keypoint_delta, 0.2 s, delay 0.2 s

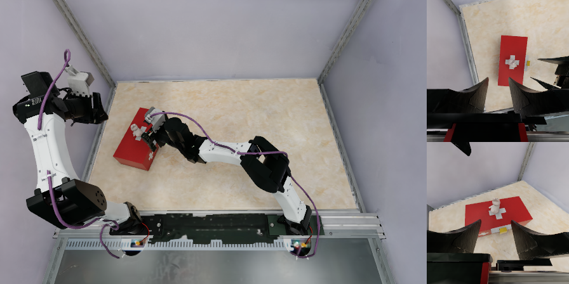R -269 692 431, -85 16 50, 50 0 87, 75. L -425 593 445, 14 71 69, 98 0 -19, 49. Camera 862, -2 88 48, 100 3 0

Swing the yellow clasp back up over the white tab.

done
